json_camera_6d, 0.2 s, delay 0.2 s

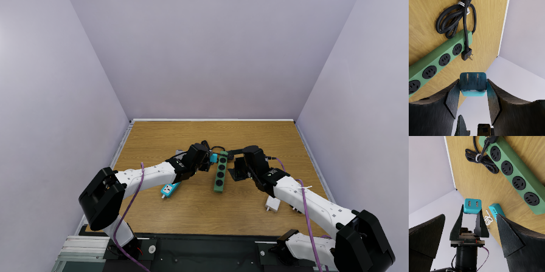R 118 109 777, -21 -17 96, 9 98 20, 81. L 24 104 830, 27 -15 95, 11 -98 -19, 40. Camera 828, -3 -67 -74
{"right": {"position": [0.118, 0.109, 0.777], "rotation": [0.972, -0.130, 0.194, 0.092, 0.976, 0.195], "gripper": 0.081}, "left": {"position": [0.024, 0.104, 0.830], "rotation": [-0.957, -0.155, 0.244, 0.110, -0.976, -0.188], "gripper": 0.040}}

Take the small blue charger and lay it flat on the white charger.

{"right": {"position": [0.102, 0.089, 0.777], "rotation": [0.979, -0.080, 0.185, 0.025, 0.959, 0.281], "gripper": 0.082}, "left": {"position": [0.039, 0.076, 0.822], "rotation": [-0.966, -0.079, 0.247, 0.006, -0.959, -0.284], "gripper": 0.025}}
